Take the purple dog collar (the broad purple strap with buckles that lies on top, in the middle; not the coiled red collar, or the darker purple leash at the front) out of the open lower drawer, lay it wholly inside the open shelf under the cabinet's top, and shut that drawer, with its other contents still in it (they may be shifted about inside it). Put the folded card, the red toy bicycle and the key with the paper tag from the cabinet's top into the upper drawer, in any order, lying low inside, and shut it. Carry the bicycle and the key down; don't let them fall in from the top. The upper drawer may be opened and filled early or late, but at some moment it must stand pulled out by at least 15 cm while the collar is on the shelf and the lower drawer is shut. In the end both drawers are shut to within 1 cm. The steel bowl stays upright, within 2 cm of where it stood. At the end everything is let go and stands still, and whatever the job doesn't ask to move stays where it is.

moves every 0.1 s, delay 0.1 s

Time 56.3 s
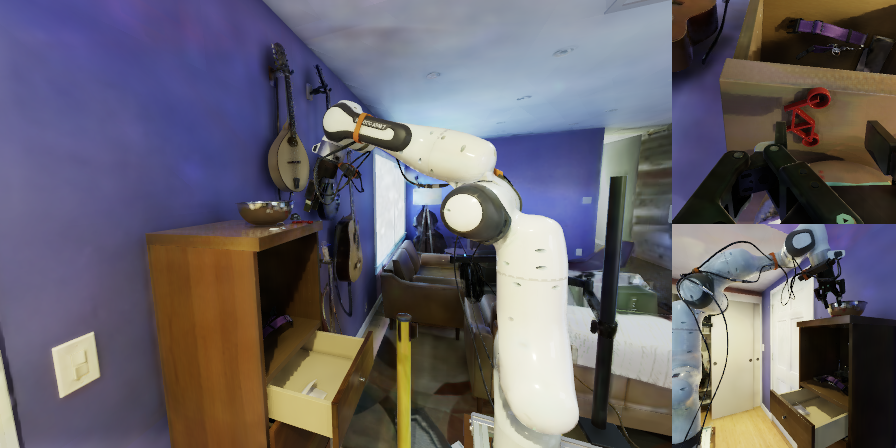C506 R476513477458590512475501403059e575510392

R488506514498507497500
R490507512498506497500
R491508510498506497500
R492508509498506497500
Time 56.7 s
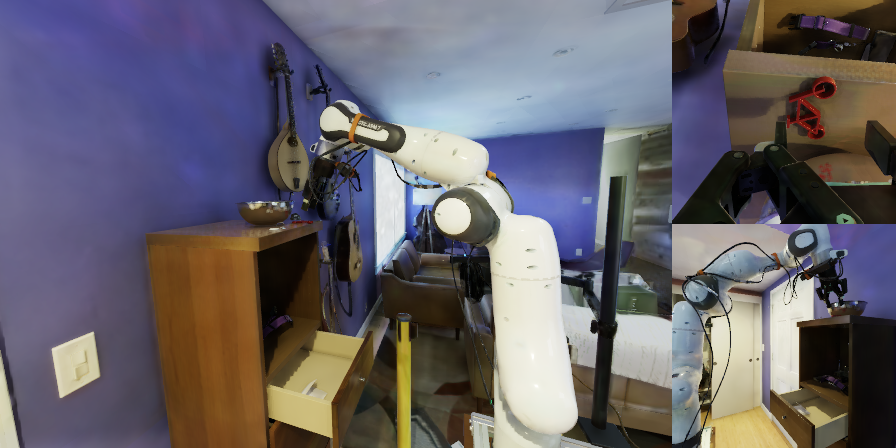C506 R474512478459590512473500404059e572511394

R493508509499505497500
R493509509499505497500
R493508508499504498500
R495506506500503498500
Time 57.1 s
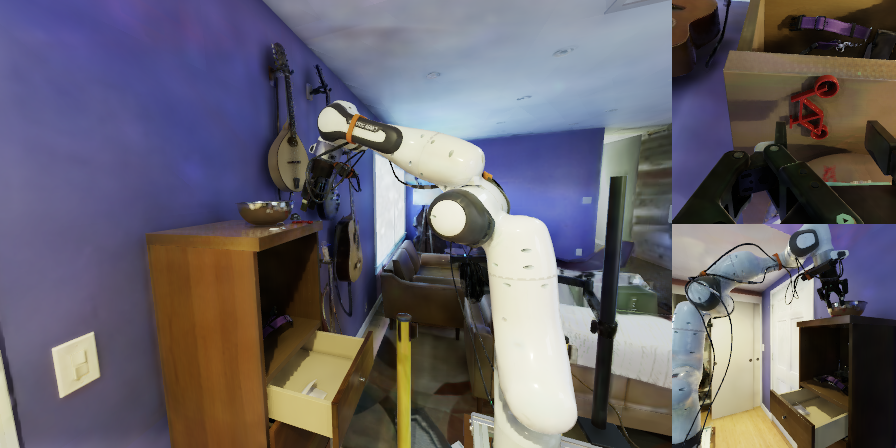C506 R474513479460591512470500404059e570512395

R497503504
hold
R502498499
R503497498
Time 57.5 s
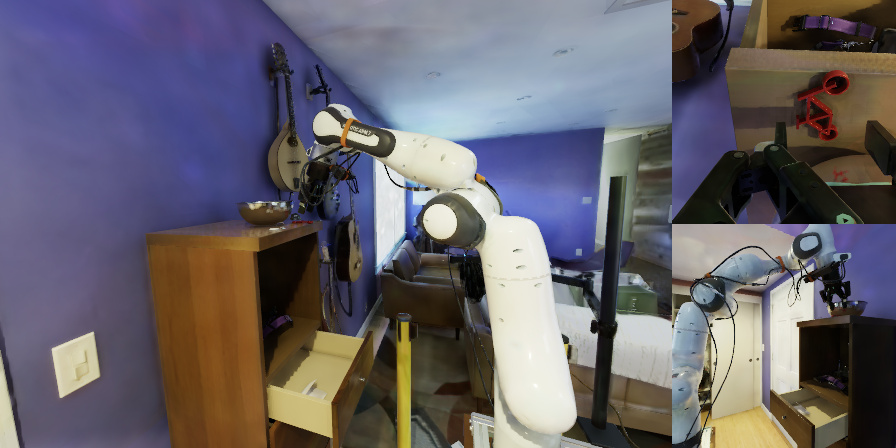C506 R472515481462591513468500405059e568513397

R503499498
R503500498
R502501499
R502501499
R502501499
R502501499
R502501498
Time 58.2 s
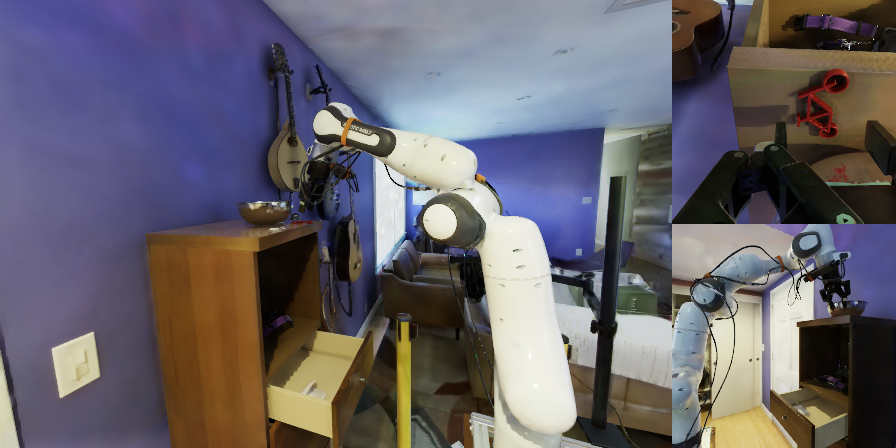C506 R472514481462591513468500405059e568513397

R501501498
R501502498
R500502498
R499502498
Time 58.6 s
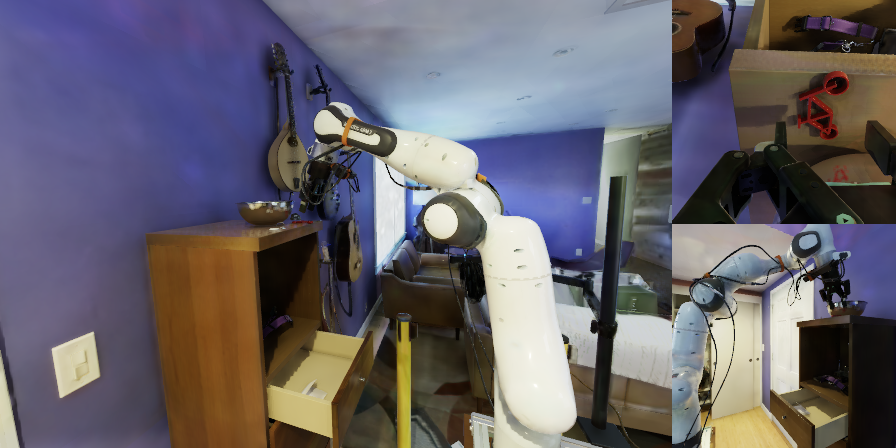C506 R473514481462591513468500405059e568513397

hold
hold
hold
R499499502
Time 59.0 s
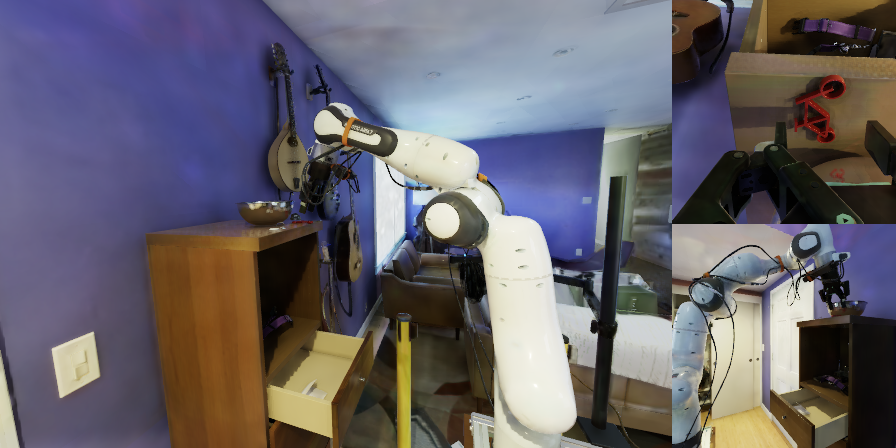C506 R473515480462592513468500405059e569512396

R499499502
R494510503
R490519505500499501500
R489520504
R490520504
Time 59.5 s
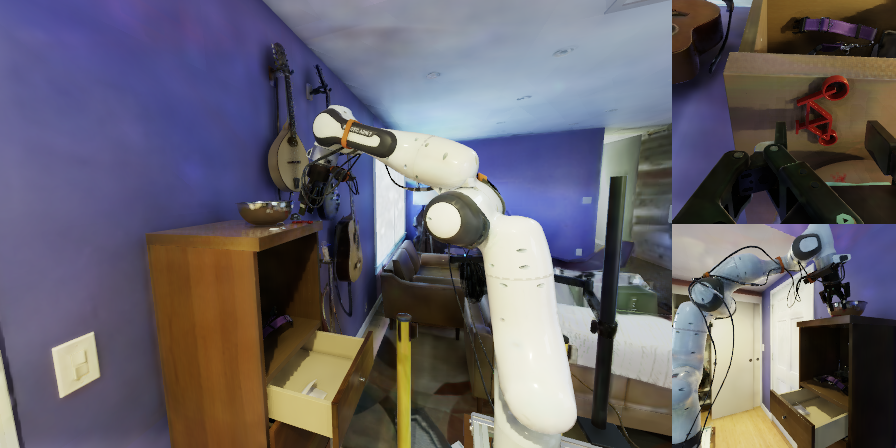C506 R472517481462592513468500405059e569512396

R492517503
R495510502
R498505501
hold
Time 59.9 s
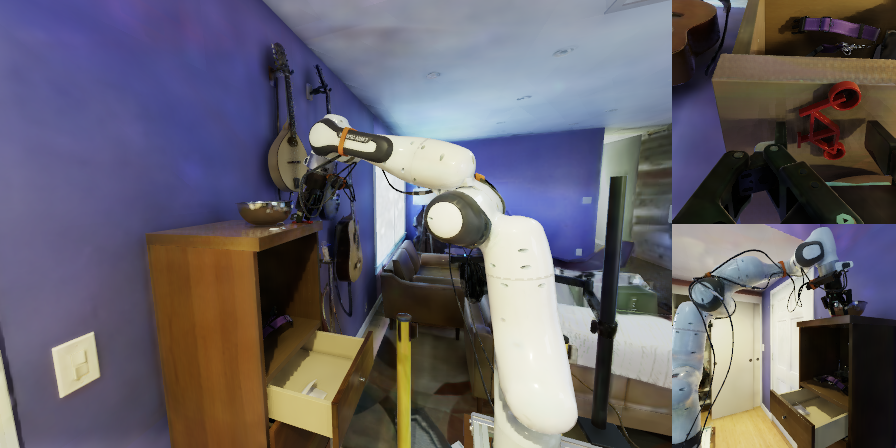C506 R469523481462592512468499405059e569512395

hold
R500498501
R499499502
R499500502501499500460
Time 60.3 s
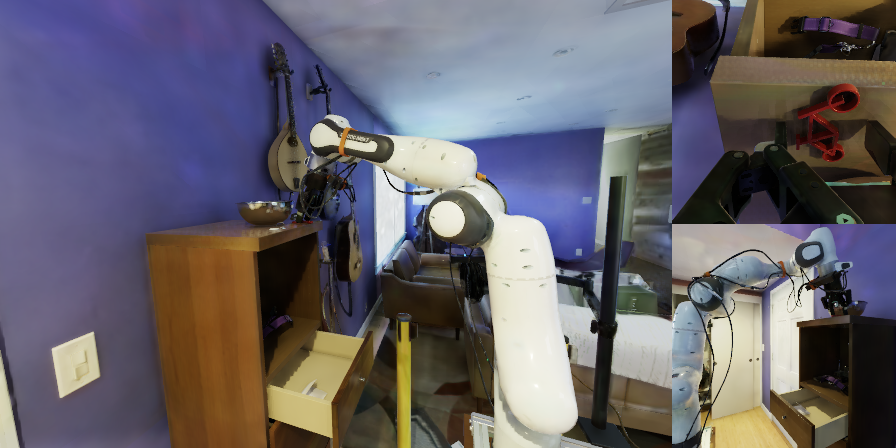C506 R469523481462592512469499405059e570512395

R499500502501499500460
R499500501501499500460
R499500501500500500460
R500500500500500500462
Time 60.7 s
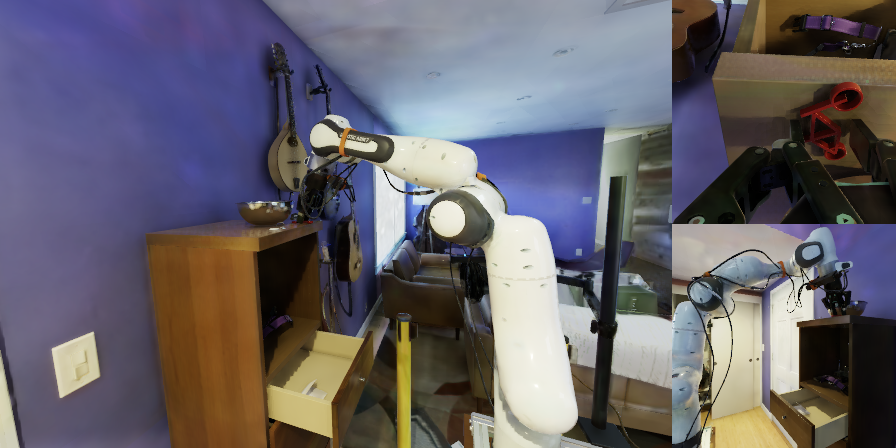C506 R469523481461591512469500405038e570512395

R500500500500500500462
R500500500500500500462
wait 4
R502495499
R505489498
R507482497
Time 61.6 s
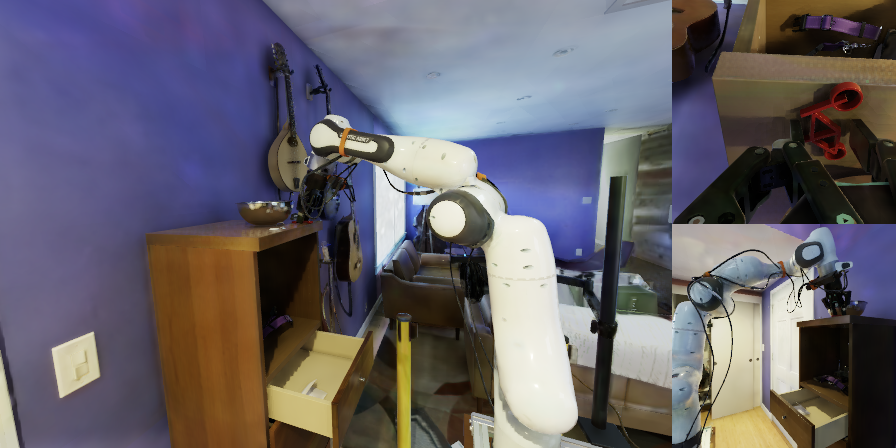C506 R469522481461591512469500405038e570512395

R509477497
R509481497
R507487498
R505494500
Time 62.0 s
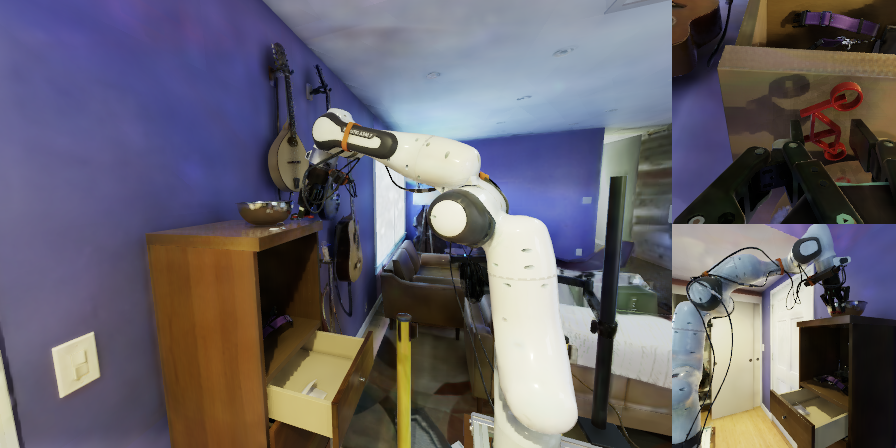C506 R470518481460591514470501405038e570512395

R504497500
R503499501
R503499501
R502498502
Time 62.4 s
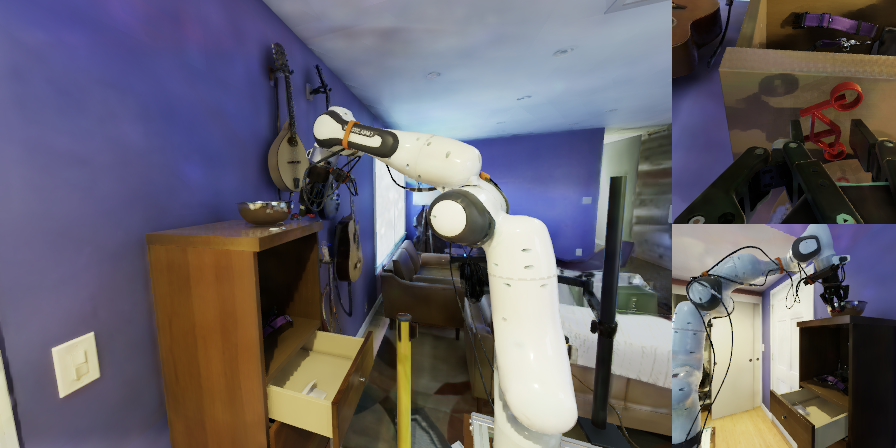C506 R471517480460591513470501405038e570512395

R499498502
R497499501
R497500501
R498500500
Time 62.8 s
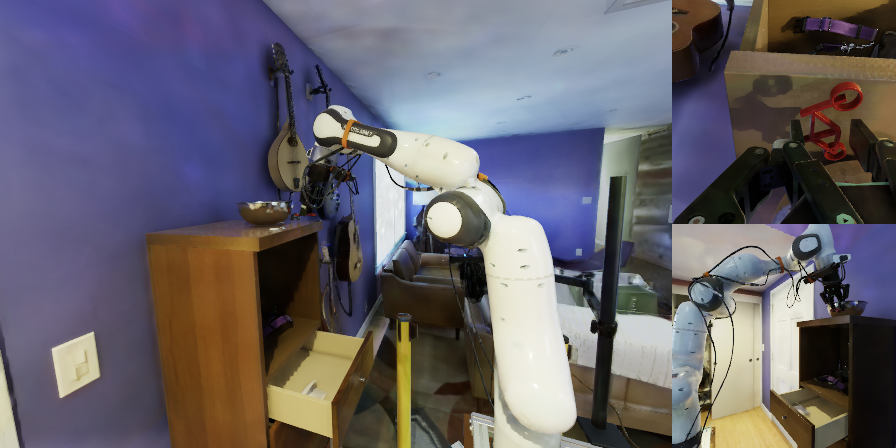C506 R472516481462591513469501405038e569512396

hold
hold
hold
hold
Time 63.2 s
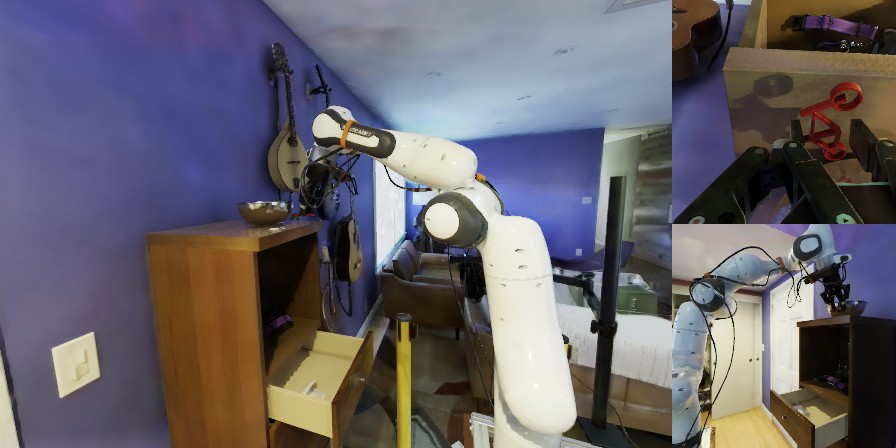C506 R471516481461591513469500405038e569512396

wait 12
R513501493
R527500487
R539498481500501500490
R534497483
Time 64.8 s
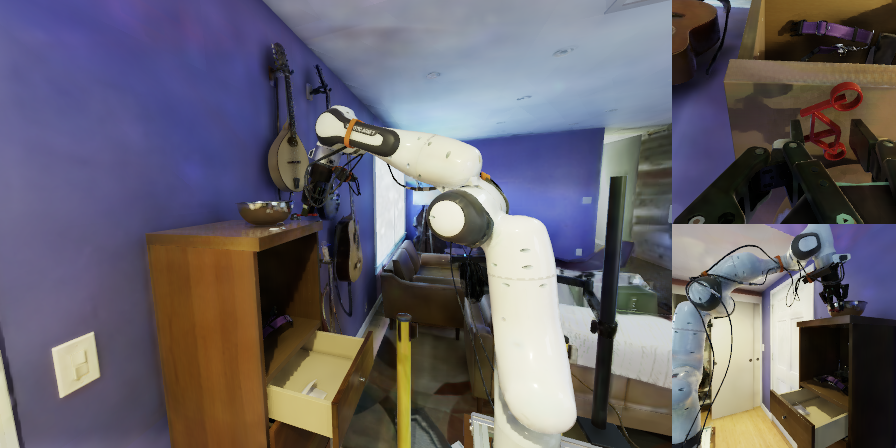C506 R475516479461592511469499405038e572511395

R534503479
R533510478502502500490
R534516477503503499490
R525527478503505500490
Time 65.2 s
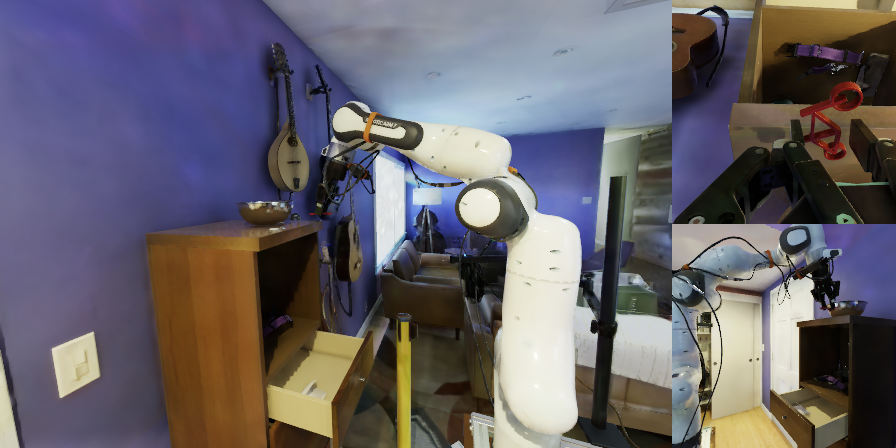C506 R487516474462592510469498405038e583508388

R515537480502506500490
R506546482502506500490
R501538488503505500490
R498539490503505500490
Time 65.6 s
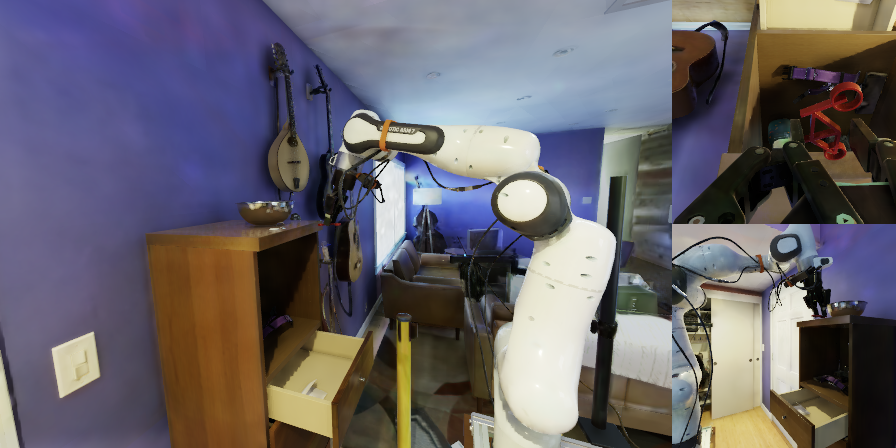C506 R492526468464593510466497406038e594507382

R498538491503506501490
R498542491504507501490
R499532494504506501490
R499533493504506500490
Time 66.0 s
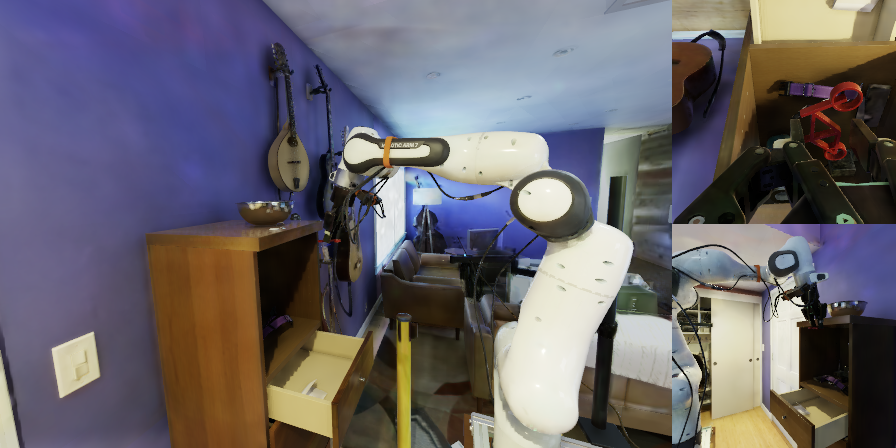C506 R492539465465593511463497407038e600507378

R499534494504506500490
R499539493504507500490
R499530496504506501490
R499531496504506501490
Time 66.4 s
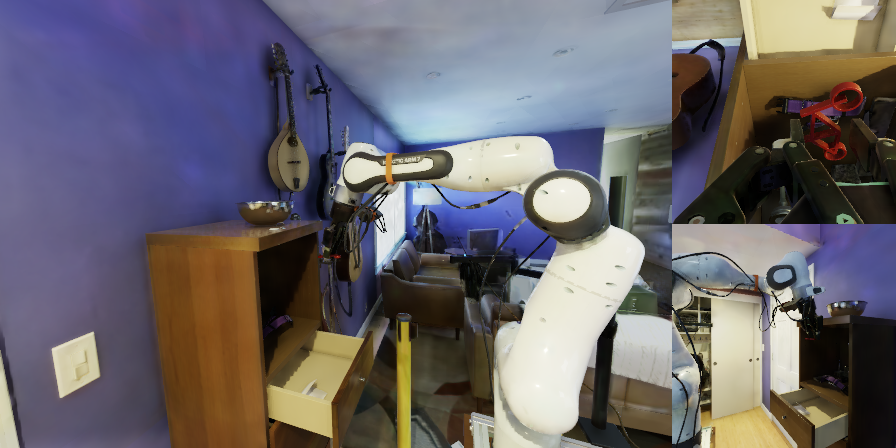C506 R491550461466593512460497409038e603507376

R500532496504506501490
R500537495504507500490
R500528498504506500490
R499530498505506500490
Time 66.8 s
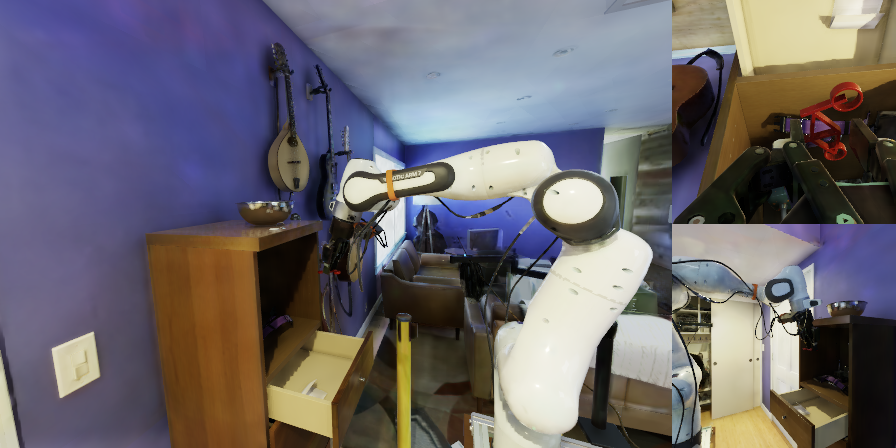C506 R491562458467594512457496410038e605508375

R499531498505506501490
R499536496505507501490
R499528498504506501490
R499529497504506501490
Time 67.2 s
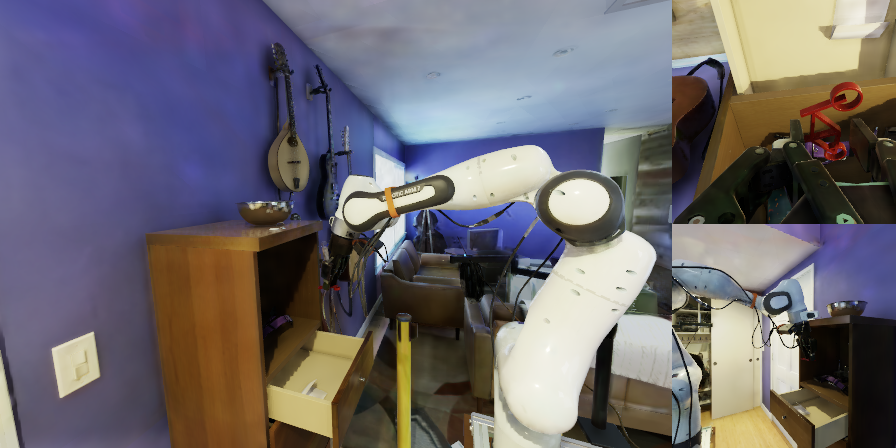C506 R491574455469594513453497412038e606508374

R499530498504506501490
R499535497504507500490
R499526499505505500490
R498528499505505500490
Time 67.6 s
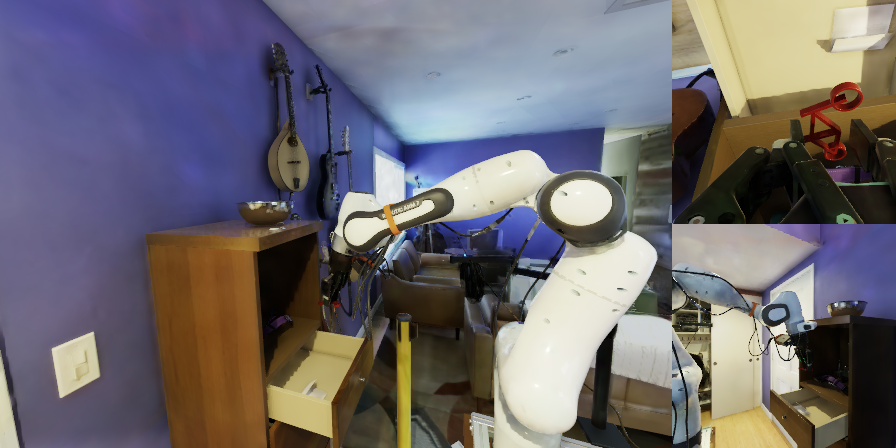C506 R491585452470594514450497414038e606508373

R497530500504505501490
R496536500504506501490
R496528502504505501490
R495531503504505500490
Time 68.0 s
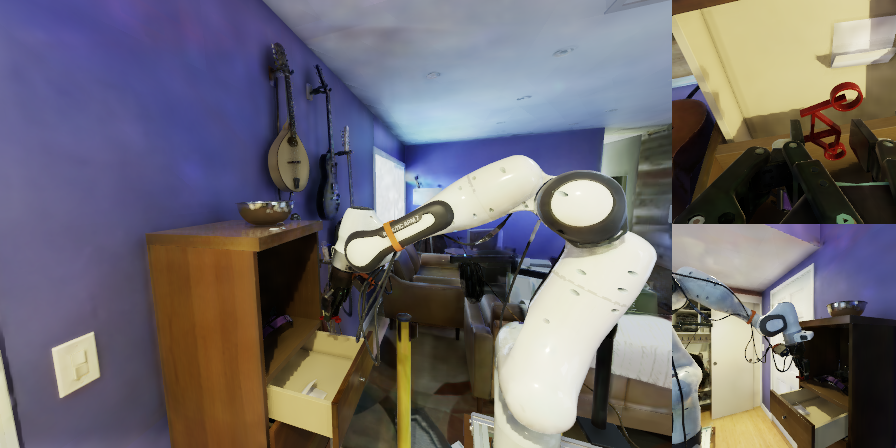C506 R491596449471594515447497415038e605508373

R494533504504504500490
R494538504504504500490
R494530506504503501490
R494532507504503501490
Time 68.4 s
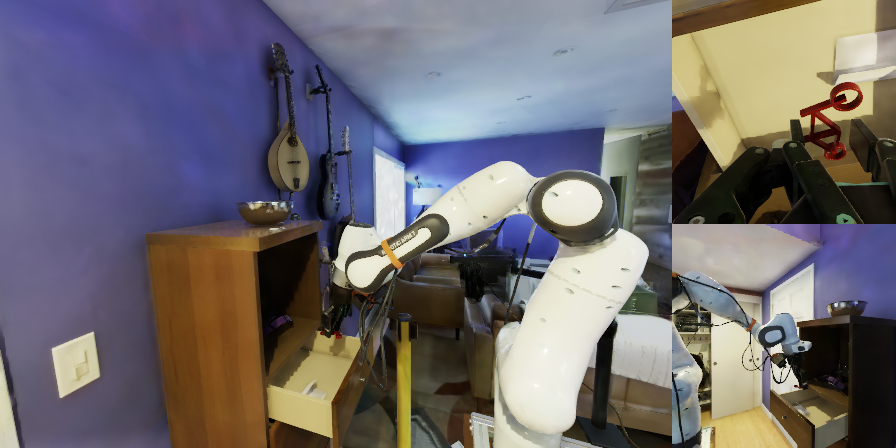C506 R491607447472595516444497417038e602507374

R493534507504503501490
R493539507504503501490
R493530507504502501490
R493533508503502501490
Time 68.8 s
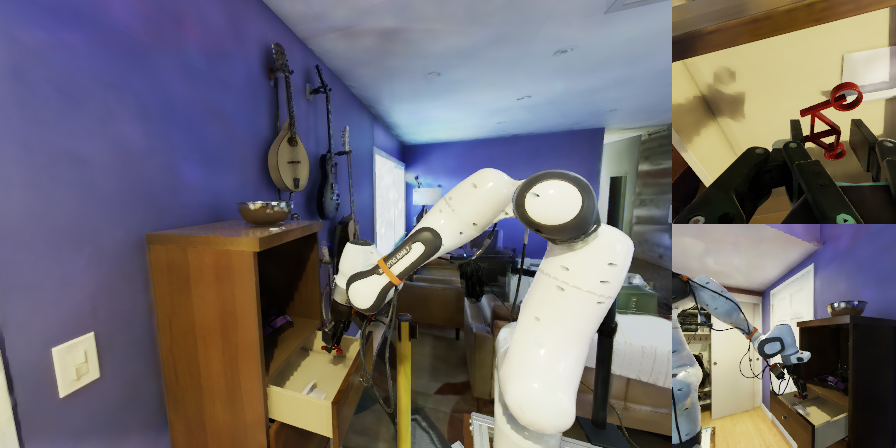C506 R492619447472595517443498418038e597507377

R492534509503501501490
R492537509503501501490
R492531508503501501490
R492528509503501501490
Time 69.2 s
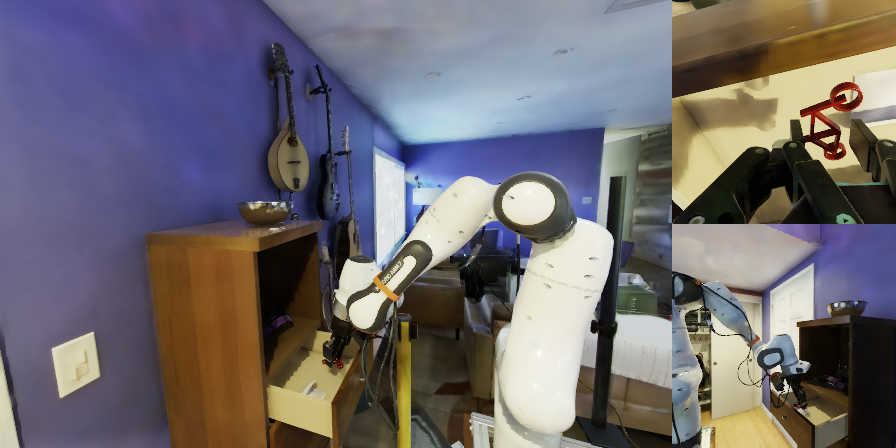C506 R492630446473595517443499418038e590507380

R491523509503501502490
R491520508503501502490
R491517508502501502490
R492514507
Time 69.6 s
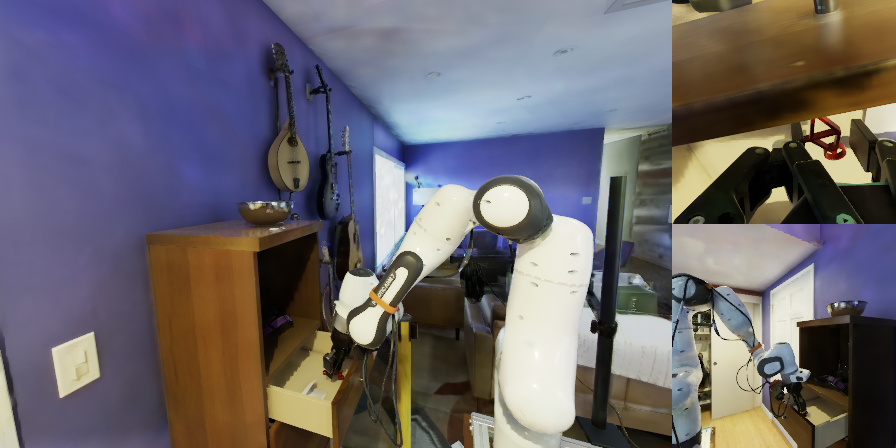C506 R492638447473595518443499418038e583507384

R491510507502501502490
R491508507502501502490
R491507507502501502490
R491506507502501502490
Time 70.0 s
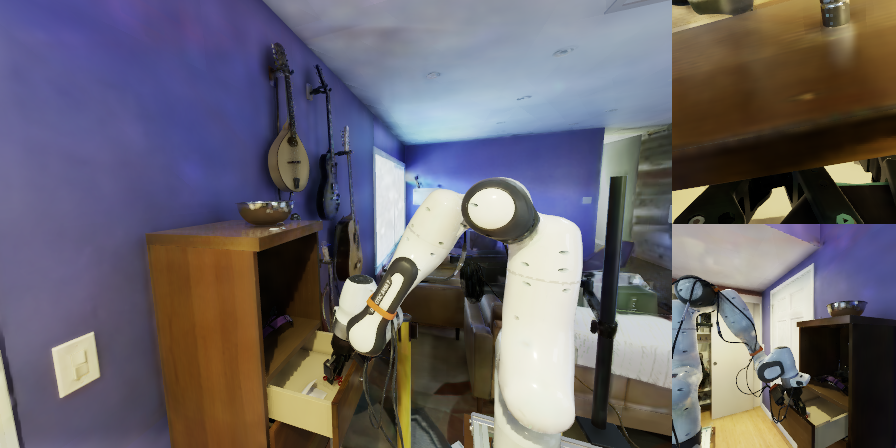C506 R492643447474595518443500418038e579508386

R491506506502501503490
R491504506502501503490
R491501506502501503490
R491499506
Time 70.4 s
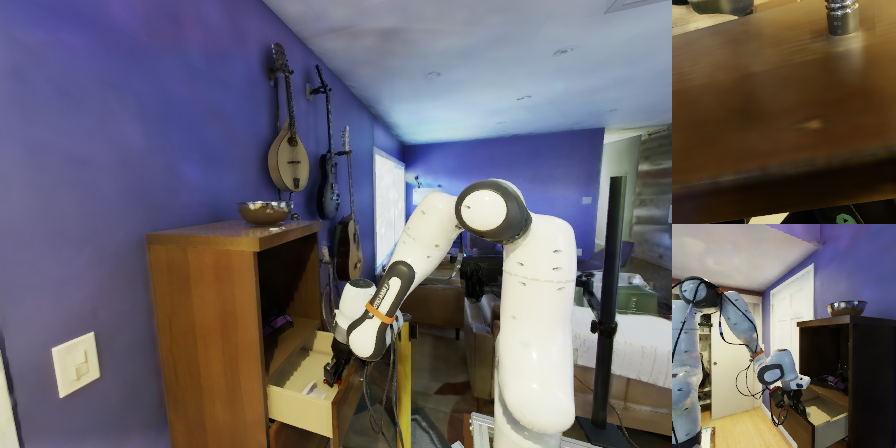C506 R492645447474595519443500418038e577509387

R491497506
R491496505
R491496505501501502518
R492497505501501502518
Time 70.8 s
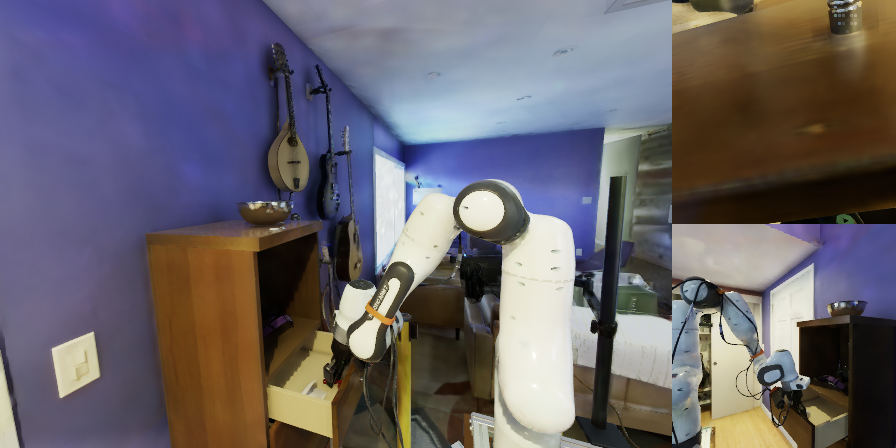C506 R492646448473594519443500418038e576509387

R494498504500501501518
R495499503500501501511
R496499502
R497500501
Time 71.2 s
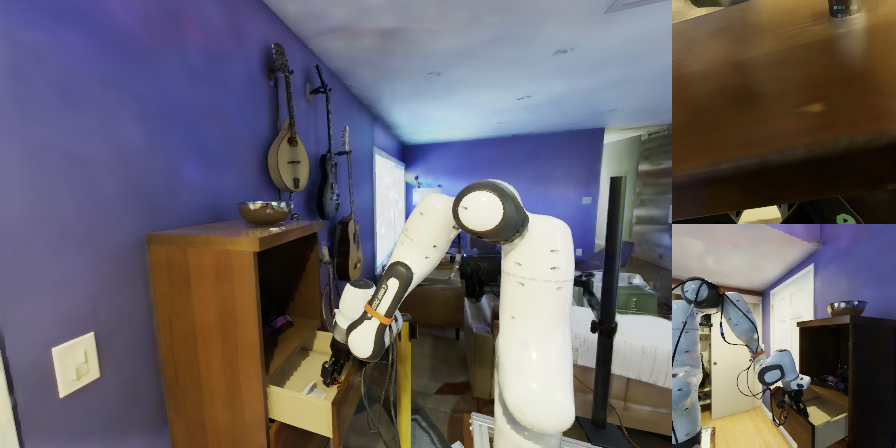C506 R490645448472594520442500419056e576509388

hold
hold
hold
hold
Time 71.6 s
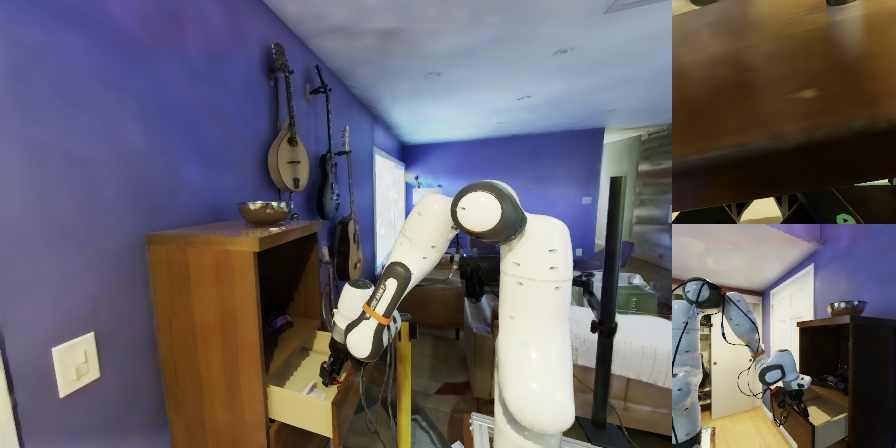C506 R490645449472594520442500419055e576509387

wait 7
R507478495
R513456491
R512434491500498500500
R512419492499498500500
R507413495499497501500
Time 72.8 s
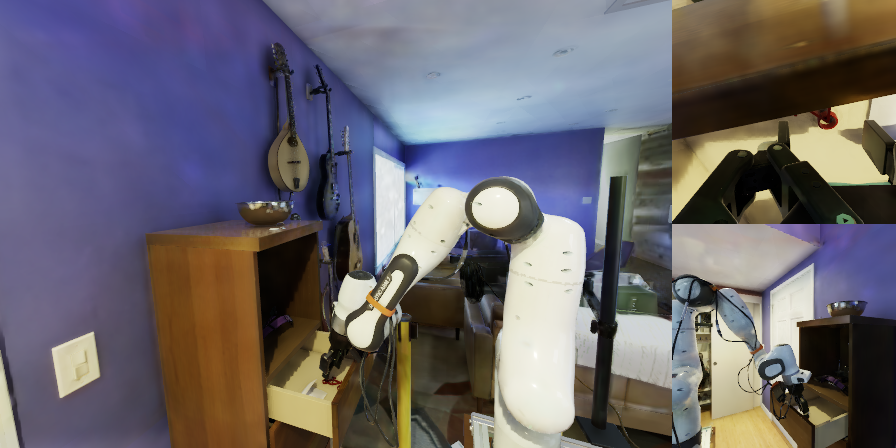C506 R490636448471594519442499419055e583508384

R502413499499496501500
R500417501498494502500
R499421501497493502500
R499423499496492503500
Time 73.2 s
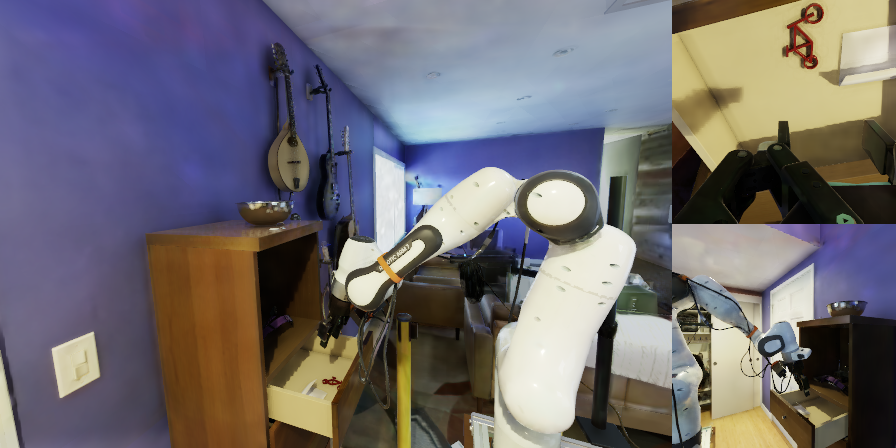C506 R489610449468593519444497417055e599507375

R499424496495492503500
R499424494495491503492
R500424492494491503492
R500424492494491504491
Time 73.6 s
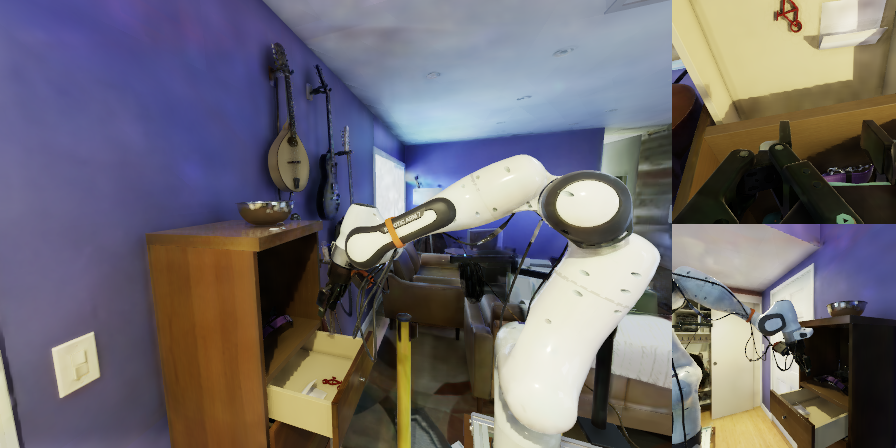C506 R488587449463592514450493414050e607508372

R500424493494491504500
R500424494495491504495
R500425495495491503500
R499425496495491503494
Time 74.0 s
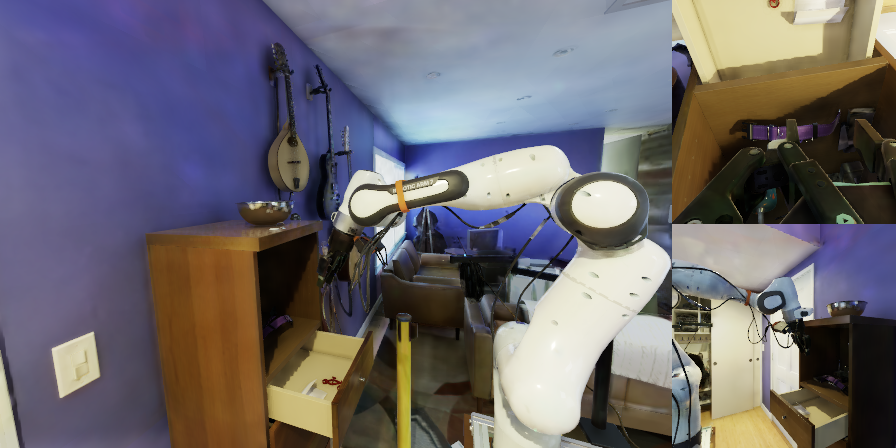C506 R487564446457590507457487411043e612509372

R498425497495491503500
R497426498495491503492
R496426500495491503500
R490432504495491502494
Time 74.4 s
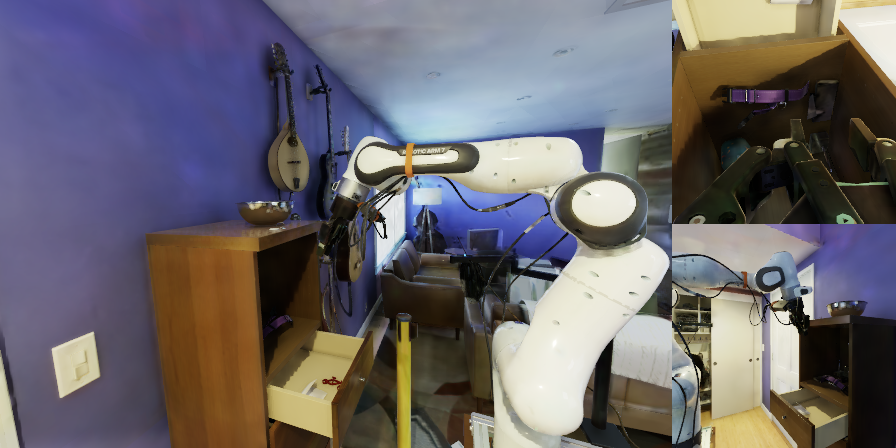C506 R487540444452588501465482408035e612509373

R483436507495492502500
R470449514495492501500
R460460519496492501500
R453476523496493500500
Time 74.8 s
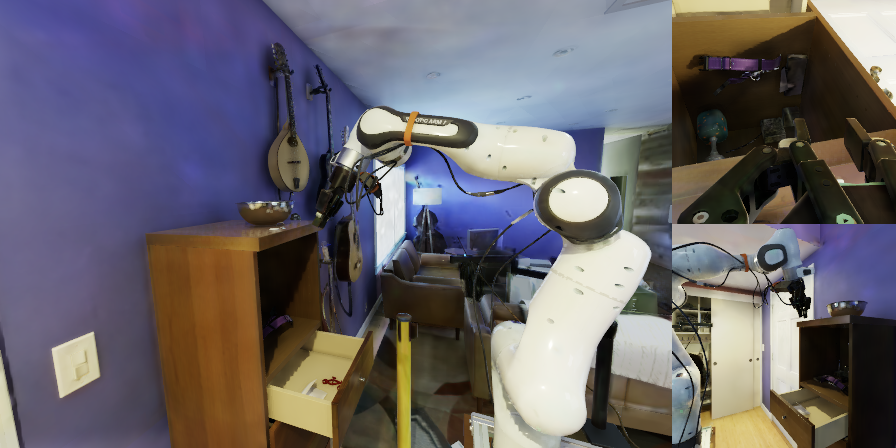C506 R484520443447585493473475407031e606508378

R452488525497494499500
R457496524498495499500
R470499519500497498500
R477499516500498498500
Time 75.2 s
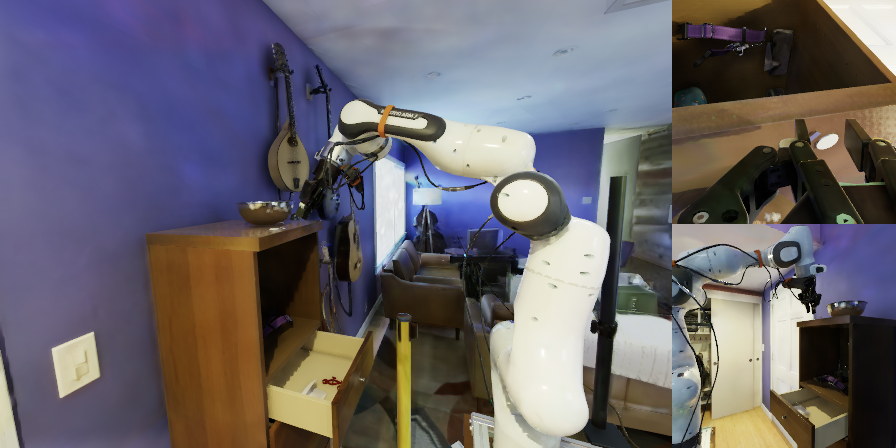C506 R471516447445583487479471407031e591507384

R482498512
R484497511500498499500
R486499511
R487501510
